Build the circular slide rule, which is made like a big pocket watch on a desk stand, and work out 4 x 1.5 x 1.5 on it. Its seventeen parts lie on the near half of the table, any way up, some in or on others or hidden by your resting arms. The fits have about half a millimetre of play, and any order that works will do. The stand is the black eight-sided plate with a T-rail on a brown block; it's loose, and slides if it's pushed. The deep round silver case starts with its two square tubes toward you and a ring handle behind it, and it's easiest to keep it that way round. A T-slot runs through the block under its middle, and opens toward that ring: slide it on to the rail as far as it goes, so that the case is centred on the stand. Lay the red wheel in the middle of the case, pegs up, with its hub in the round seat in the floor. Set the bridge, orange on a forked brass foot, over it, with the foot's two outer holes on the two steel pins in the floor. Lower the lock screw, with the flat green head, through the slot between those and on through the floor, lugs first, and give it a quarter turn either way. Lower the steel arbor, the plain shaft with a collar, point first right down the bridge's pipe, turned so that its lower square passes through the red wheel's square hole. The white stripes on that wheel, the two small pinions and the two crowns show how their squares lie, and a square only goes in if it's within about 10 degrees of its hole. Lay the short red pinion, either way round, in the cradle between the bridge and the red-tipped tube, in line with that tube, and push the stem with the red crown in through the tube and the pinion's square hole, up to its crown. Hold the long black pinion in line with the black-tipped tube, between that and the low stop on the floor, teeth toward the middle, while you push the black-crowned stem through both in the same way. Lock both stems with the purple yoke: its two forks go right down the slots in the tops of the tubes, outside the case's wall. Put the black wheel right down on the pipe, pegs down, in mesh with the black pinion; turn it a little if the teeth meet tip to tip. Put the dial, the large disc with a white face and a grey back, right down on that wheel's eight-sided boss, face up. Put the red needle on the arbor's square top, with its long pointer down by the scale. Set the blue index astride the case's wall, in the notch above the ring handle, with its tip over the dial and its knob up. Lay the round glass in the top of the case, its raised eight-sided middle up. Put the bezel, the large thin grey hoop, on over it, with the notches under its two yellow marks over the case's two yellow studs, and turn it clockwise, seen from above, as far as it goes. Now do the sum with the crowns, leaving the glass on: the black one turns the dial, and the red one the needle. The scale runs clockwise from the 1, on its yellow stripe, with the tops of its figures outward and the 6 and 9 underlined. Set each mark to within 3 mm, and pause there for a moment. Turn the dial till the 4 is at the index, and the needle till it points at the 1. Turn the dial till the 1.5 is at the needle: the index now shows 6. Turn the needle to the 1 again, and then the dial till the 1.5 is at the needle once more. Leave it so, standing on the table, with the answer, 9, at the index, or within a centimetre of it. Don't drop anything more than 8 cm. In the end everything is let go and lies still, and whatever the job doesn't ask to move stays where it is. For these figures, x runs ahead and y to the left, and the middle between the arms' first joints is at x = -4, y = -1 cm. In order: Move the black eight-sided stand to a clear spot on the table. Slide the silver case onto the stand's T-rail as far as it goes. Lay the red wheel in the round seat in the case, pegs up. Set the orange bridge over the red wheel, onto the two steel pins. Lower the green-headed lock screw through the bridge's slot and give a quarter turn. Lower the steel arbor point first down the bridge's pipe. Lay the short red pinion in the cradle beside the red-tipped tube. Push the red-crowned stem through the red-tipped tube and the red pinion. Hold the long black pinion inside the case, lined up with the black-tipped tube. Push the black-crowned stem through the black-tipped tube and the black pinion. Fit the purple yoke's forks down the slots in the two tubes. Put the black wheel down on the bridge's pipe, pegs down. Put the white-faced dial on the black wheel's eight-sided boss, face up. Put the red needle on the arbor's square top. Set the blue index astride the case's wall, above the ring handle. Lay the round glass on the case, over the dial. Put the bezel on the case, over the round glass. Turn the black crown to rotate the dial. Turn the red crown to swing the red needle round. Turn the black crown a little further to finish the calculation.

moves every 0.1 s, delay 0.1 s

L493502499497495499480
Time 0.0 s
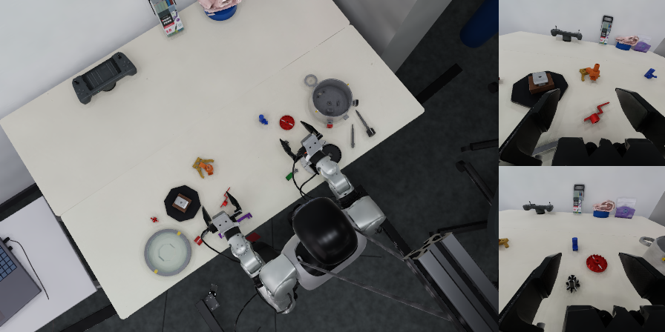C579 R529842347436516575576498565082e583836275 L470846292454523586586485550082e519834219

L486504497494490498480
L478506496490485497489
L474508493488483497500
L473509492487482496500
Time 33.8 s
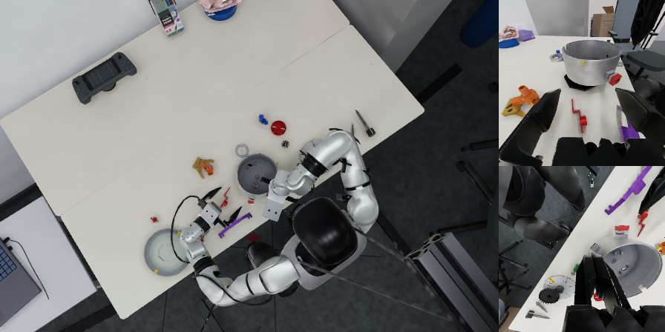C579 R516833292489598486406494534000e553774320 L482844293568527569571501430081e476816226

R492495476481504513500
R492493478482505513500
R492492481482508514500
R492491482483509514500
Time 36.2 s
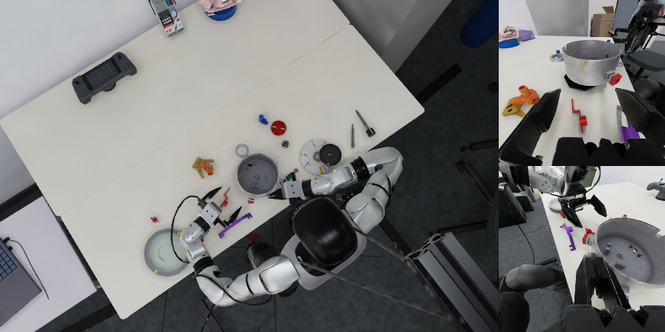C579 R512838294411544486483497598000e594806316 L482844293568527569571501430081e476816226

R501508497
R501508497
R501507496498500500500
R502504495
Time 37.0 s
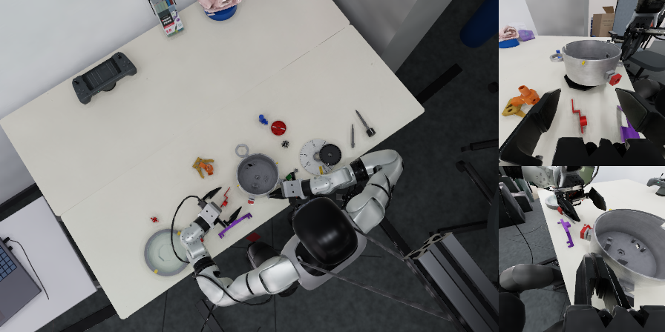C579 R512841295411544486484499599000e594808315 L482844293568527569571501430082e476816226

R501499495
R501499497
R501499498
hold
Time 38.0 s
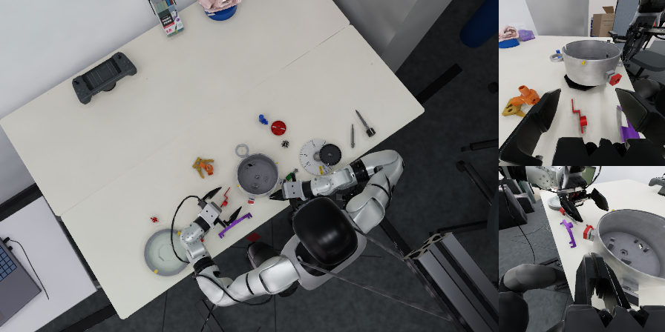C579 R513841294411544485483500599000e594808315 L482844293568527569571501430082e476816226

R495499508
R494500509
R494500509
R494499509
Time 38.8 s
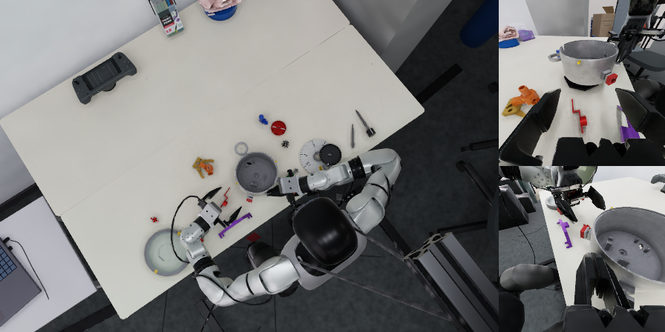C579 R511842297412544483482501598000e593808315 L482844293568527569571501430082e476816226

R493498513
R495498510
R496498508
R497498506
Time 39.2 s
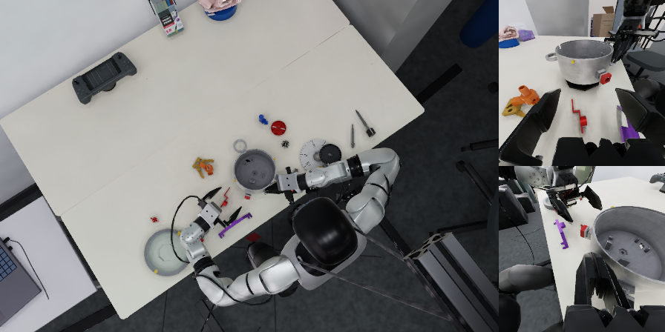C579 R509842299412544483482501598000e592808316 L482844293568527569571501430082e476816226

R497497506
R497497506
R497497506
R498498506
R498498505
R499499503
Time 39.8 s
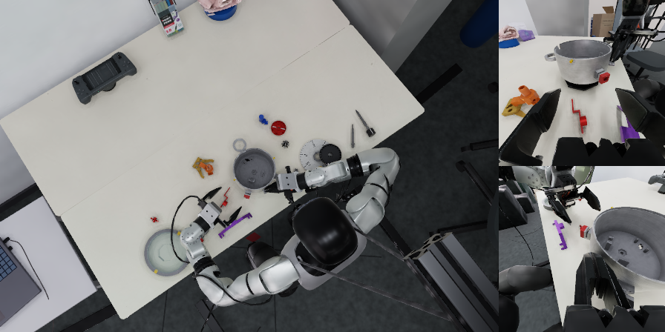C579 R509842300411544484483501598000e592808316 L482844293568527569571501430082e476816226

R499499502
hold
hold
hold
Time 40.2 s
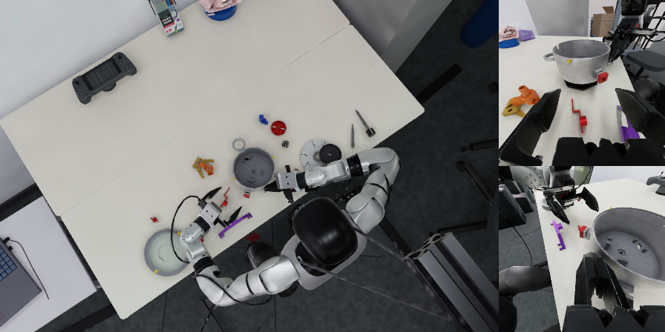C579 R509842300411544485483500599000e592808316 L482844293568527569571501430082e476816226

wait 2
R501499497
R502498494
R504497492
R505498490
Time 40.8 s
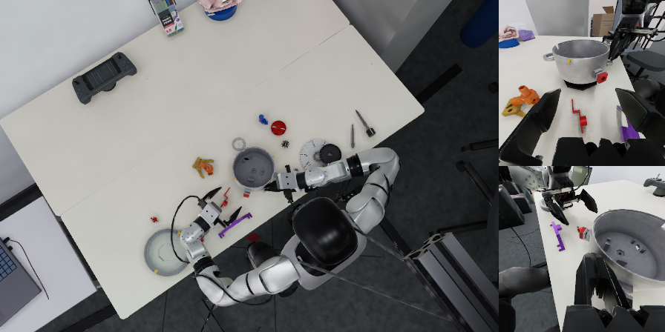C579 R509840300410542487485499599000e592808316 L482844293568527569571501430082e476816226

R504501493
R502503495
R500504499
R499505502
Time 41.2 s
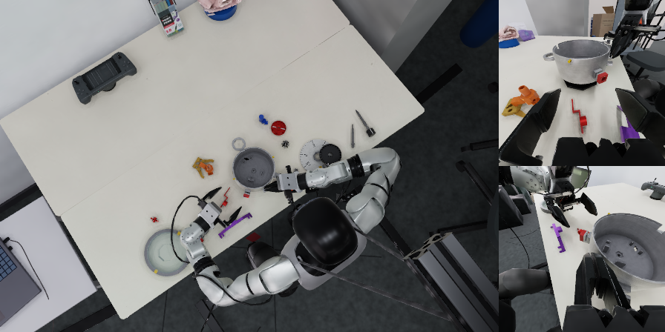C579 R509840300410542487485498599000e592807316 L482844293568527569571501430082e476816226

R498504503
R499503503
R500503501
R501503499
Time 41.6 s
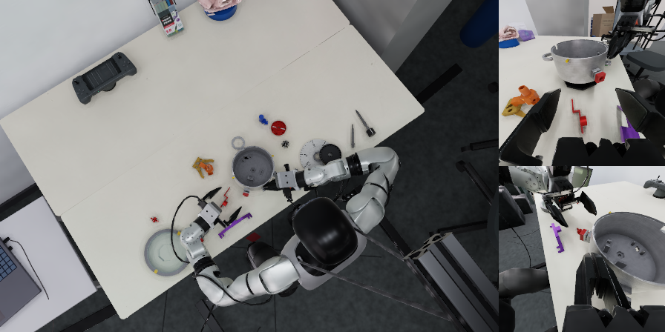C579 R508840301411543485483499599000e591808317 L482844293568527569571501430082e476816226

R501503499
R502502499
R502502499
R502502499
R501502499
R501502499
R501502499
hold
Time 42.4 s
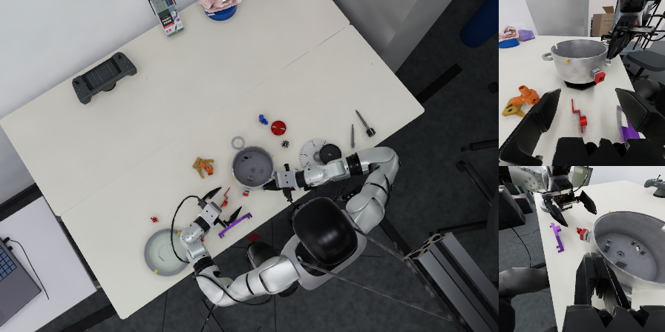C579 R508841301411543485483500599000e591807317 L482844293568527569571501430082e476816226

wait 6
R503494495
R505488491
R504471489
R502458492
R500445494
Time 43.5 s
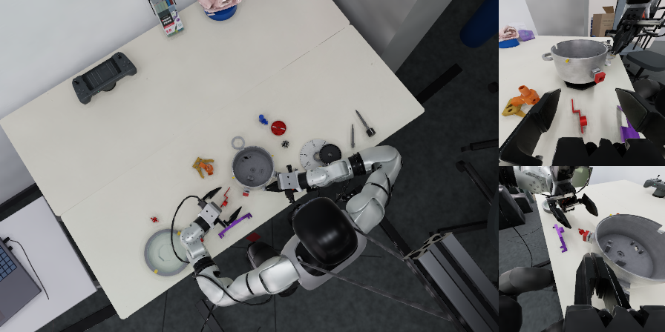C579 R509833300411544486484499599000e592802318 L482844293568527569571501430082e476816226

R501441494
R501438494
R502438495
R502461496
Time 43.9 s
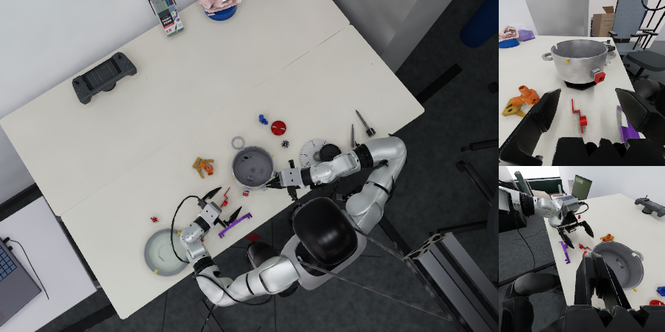C579 R509814299411543486483497599000e592791320 L482844293568527569571501430082e476816226

R501484498497501499500
R499498500
R498497502
R498497502
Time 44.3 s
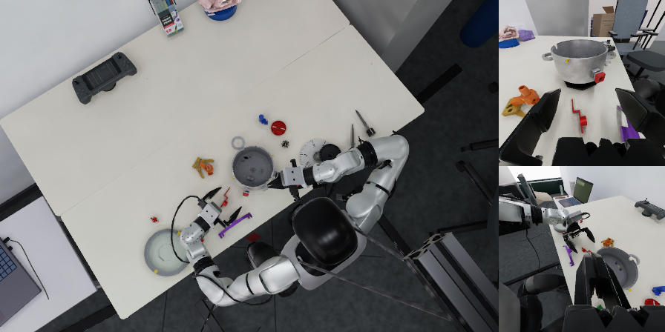C579 R510808298412544485483500599000e592786320 L482844293568527569571501430082e476816226

R499497502
R499497502
R499498502
R499498502
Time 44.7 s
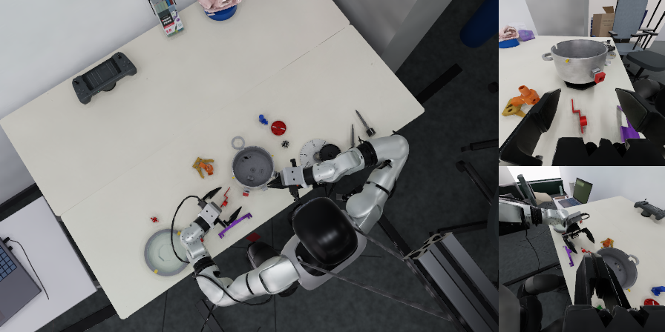C579 R510807298411544485483500599000e591786320 L482844293568527569571501430082e476816226

hold
hold
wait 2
Re500501500
R498500503501499501500e500501500
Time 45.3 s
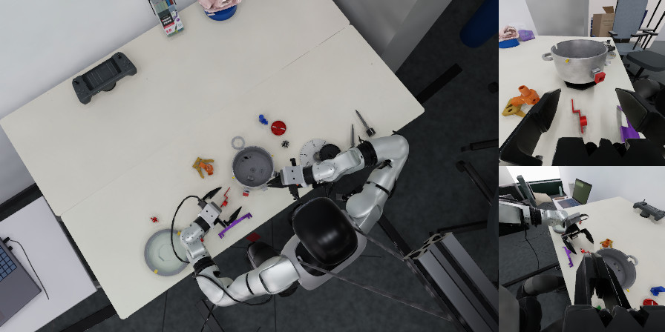C579 R510807298411543486484499599000e591786320 L482844293568527569571501430082e476816226

R495500506502498501500e498503501
R492500511504498502500e496504502
R491500515505498502500e494505503
R490501520507498501500e493505503
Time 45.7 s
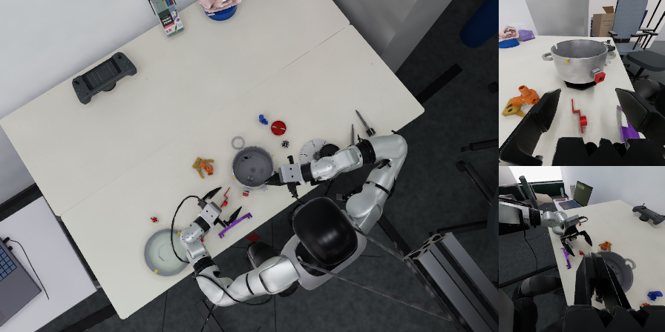C579 R507806301410541484481496598000e590787321 L482844293568527569571501430082e476816226

R488503524508498500500e491506504
R487504529510499500500e490507505
R488506533510500498500e489508505
R489510537511500496500e488508504
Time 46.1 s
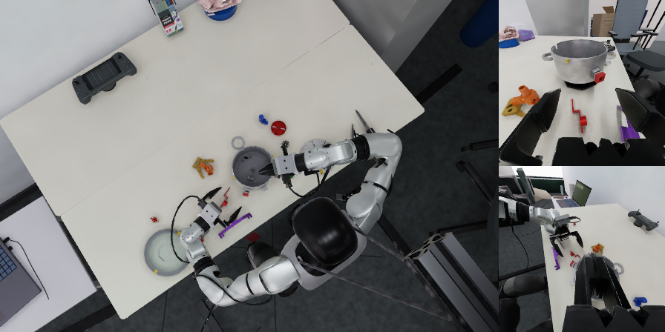C579 R503807309411543486478487597000e587789322 L482844293568527569571501430082e476816226

R491513541510502494500e487508504
R493515545510503493500e487508504
R496520546509504490500e486508504
R500523547509505487500e484508503
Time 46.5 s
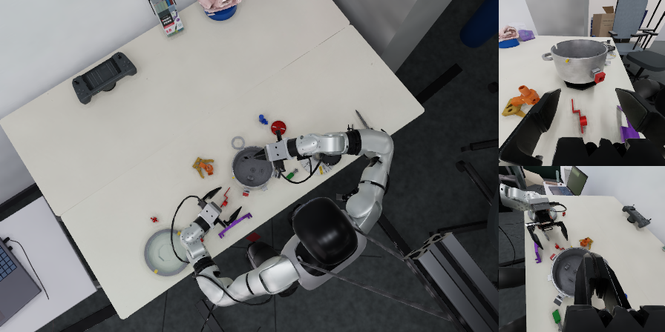C579 R500812321414550490478481596000e583792324 L482844293568527569571501430082e476816226

R504526548507506485500e484508503
R508528547505507484500e484508502
R512528546504509483500e484507502
R516530541502510481500e483507501
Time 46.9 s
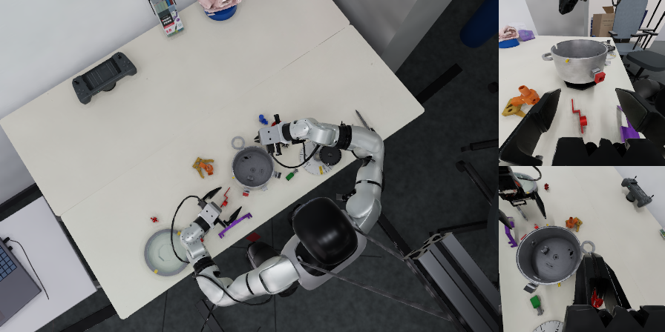C579 R502824338426567499481480596000e576796324 L482844293568527569571501430082e476816226

R520530538500511480500e483506501
R523529533499511480500e484506500
R524526528498511481500e485505500
R525524523497511482500e485505499
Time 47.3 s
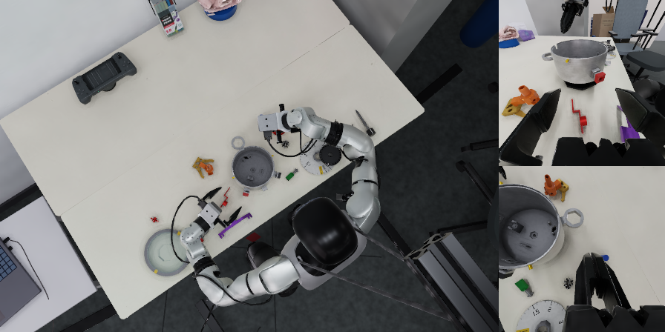C579 R509835349444583505489487599000e571798324 L482844293568527569571501430082e476816226

R526522519496511482500e486504499
R524519515496510484500e487503499
R523515512497510485500e488502498
R520512507497509487500e489502498
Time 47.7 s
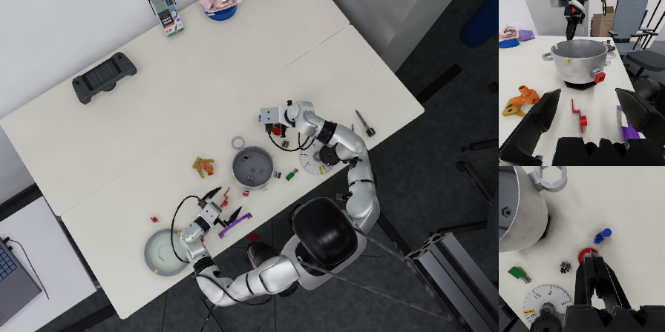C579 R518843353462592504500496600000e566800324 L482844293568527569571501430082e476816226

R517509505497508489500e490502498
R513506504498506491500e492501499
R509503503499504493500e493500499
R505500503501502496500e496499500
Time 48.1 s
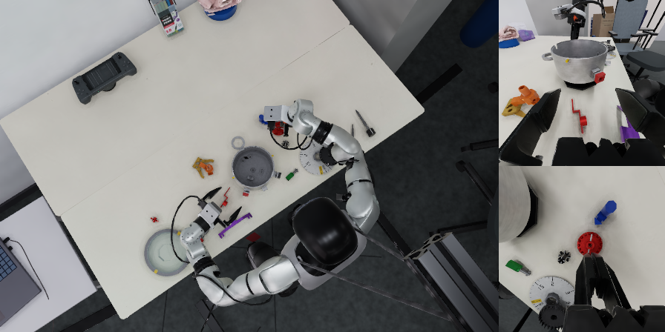C579 R523847354473596501509501600000e564802323 L482844293568527569571501430082e476816226

R501498503e497499500
R499497502
R499497502
R498496501
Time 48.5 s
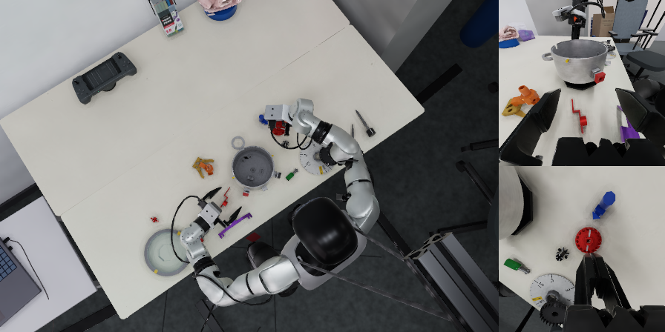C579 R524847354475597502510501599000e563802323 L482844293568527569571501430082e476816226

R498497501
R498497501
R498497501
R499498501
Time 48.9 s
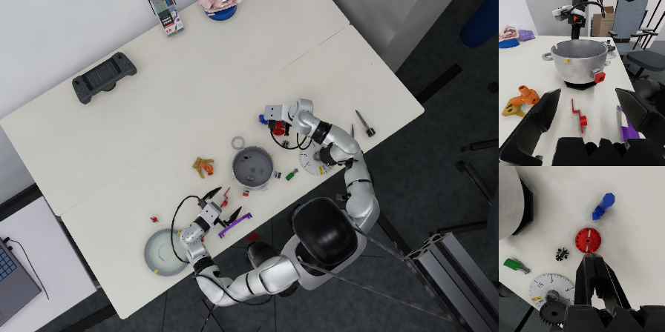C579 R524847354475597503510500600000e563802323 L482844293568527569571501430082e476816226

hold
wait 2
R500500500500500500540
R500500500500500500540
R500500500500500500540
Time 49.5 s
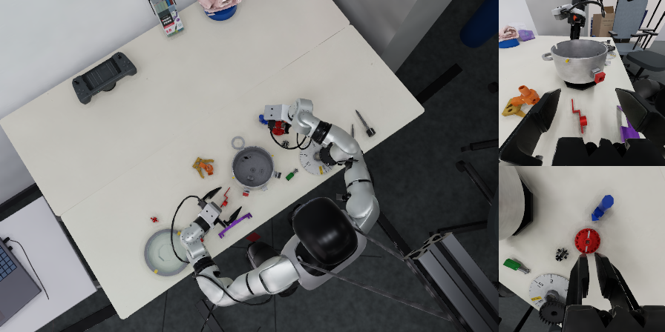C579 R524847354475597503509499600030e563801323 L482844293568527569571501430082e476816226

R500500500500500500536
R500500500500500500523
R500500500500500500510
hold
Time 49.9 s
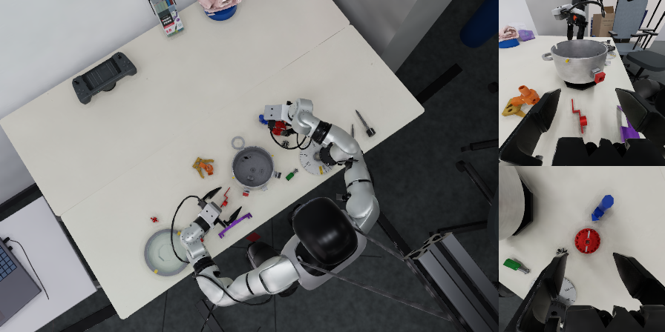C579 R524847354475597503509499600066e563802323 L482844293568527569571501430082e476816226

hold
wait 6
R496508500500507500500
R493515500500512500500
R496515501499513500500
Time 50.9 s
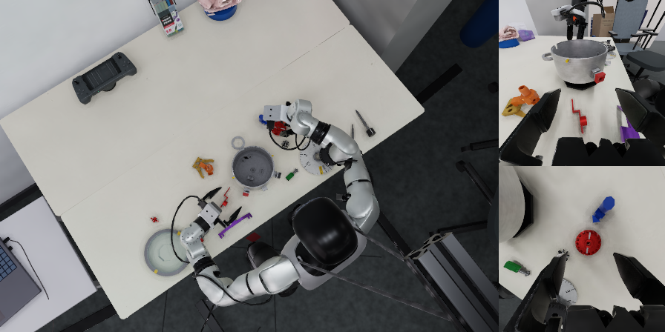C579 R521848354475597504514499599066e561802323 L482844293568527569571501430082e476816226

R501515502499509500500
R501514502500505500500
R499514500500503500500
R499512501
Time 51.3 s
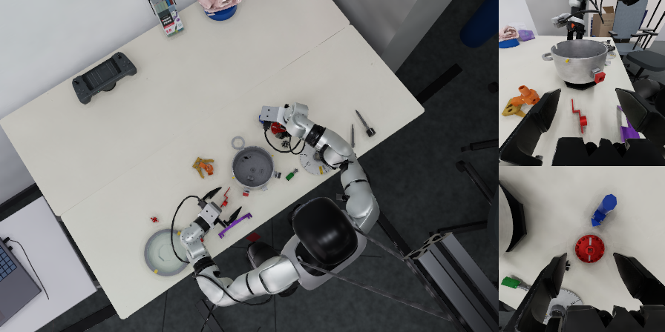C579 R521853354475597506522499598066e559805321 L482844293568527569571501430082e476816226

R501510501
R501509501
R500510500
R499511500
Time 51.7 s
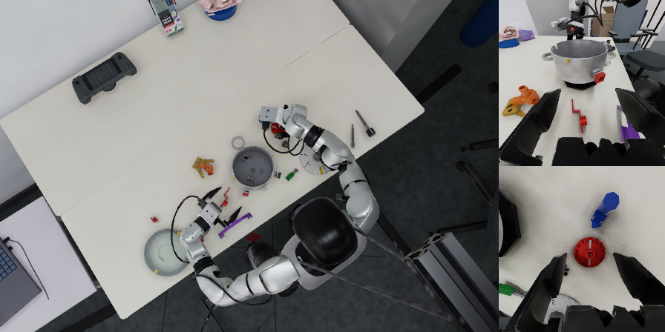C579 R520855354475597506522499597066e557805320 L482844293568527569571501430082e476816226

R500509500
R502506500499501499474
R502503500500501499474
R501503499500501499485
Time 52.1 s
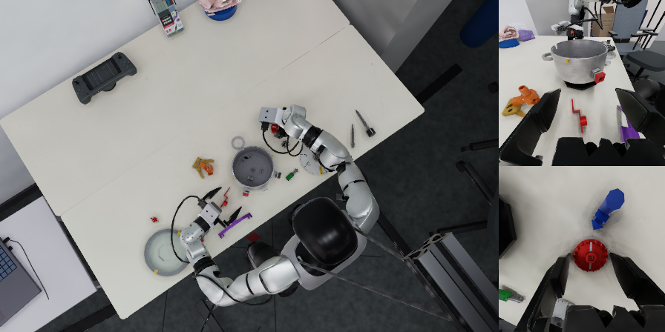C579 R520857354475597506523500597051e556806320 L482844293568527569571501430082e476816226

R501502500500500500490
R501502499500500500490
R501502499499500500490
R501502499
